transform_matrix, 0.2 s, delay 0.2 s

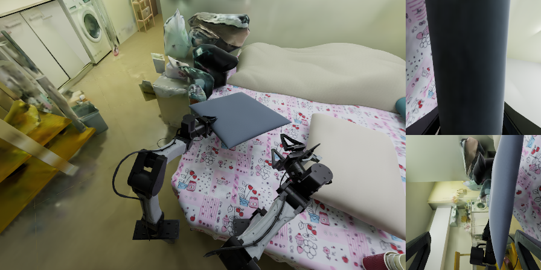R 237 -293 334, 98 19 0, 0 1 -100, 98. L 462 -61 229, 58 -80 -13, 21 -2 98, 46. Camera -120 15 852, 62 -1 -78, -2 -100 0
right matrix: 0.193 -0.005 0.981 0.237 -0.981 0.013 0.193 -0.293 -0.014 -1.000 -0.002 0.334; gripper: 0.098
left matrix: 0.786 0.205 0.583 0.462 0.598 -0.015 -0.801 -0.061 -0.156 0.979 -0.135 0.229; gripper: 0.046

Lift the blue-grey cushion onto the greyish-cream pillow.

right matrix: 0.193 -0.006 0.981 0.237 -0.981 0.014 0.193 -0.293 -0.015 -1.000 -0.003 0.334
left matrix: 0.824 -0.002 0.567 0.446 0.565 0.079 -0.821 -0.057 -0.043 0.997 0.066 0.326; gripper: 0.001
